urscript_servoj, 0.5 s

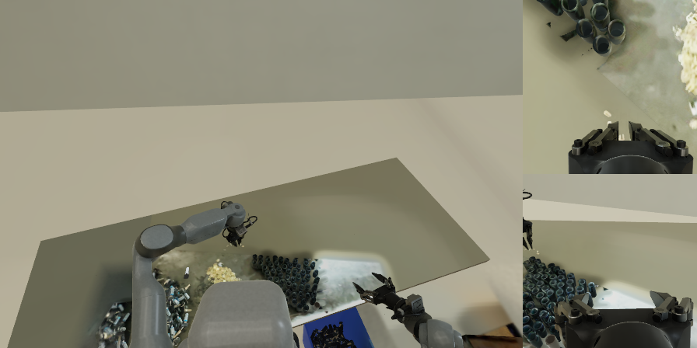R joints 41 -55 -64 123 56 -32 -52, 290 -458 238, 75 31 -58, 37 -93 -1, 89. L joints 143 78 -86 -69 -15 -4 64, 550 44 36, 0 0 -100, -59 81 0, 17. Camera -46 -69 1236, 67 -2 -75, -4 -100 -1
servoj([0.7139, -0.9575, -1.1255, 2.1426, 0.9793, -0.5646, -0.9115]) # right
rq_move(0) # right
servoj([2.4902, 1.3626, -1.5045, -1.2028, -0.2702, -0.0656, 1.1128]) # left
rq_move(207) # left

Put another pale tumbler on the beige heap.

servoj([2.5498, 1.4106, -1.5416, -1.0825, -0.2283, -0.1272, 1.1386]) # left
rq_move(212) # left
